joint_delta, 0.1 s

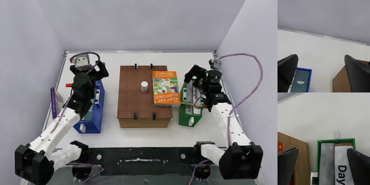R joints 1 64 48 -8 1 21, 364 -293 213, 91 -1 -40, -16 -93 -32, 86. L joints -23 61 47 15 -25 -12, 372 224 310, 100 5 1, 5 -98 21, 86. Camera -162 15 944, 51 -1 -86, -1 -100 0

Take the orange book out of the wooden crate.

R479495548442424531500
